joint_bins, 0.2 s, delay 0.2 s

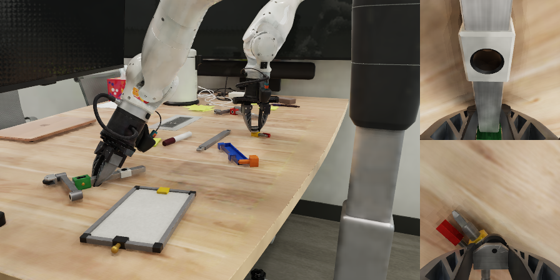R joints 17 -54 -52 -112 20 24 40, 332 -157 34, 2 -1 -100, 79 61 1, 27. L joints 1 -58 47 -70 6 24 -51, 529 356 14, 28 48 -83, -87 50 0, 16. Camera 28 880 294, 39 -88 -27, -91 -40 0

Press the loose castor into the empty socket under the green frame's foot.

131 129 128 126 129 128 130 0 122 131 129 121 128 129 125 0
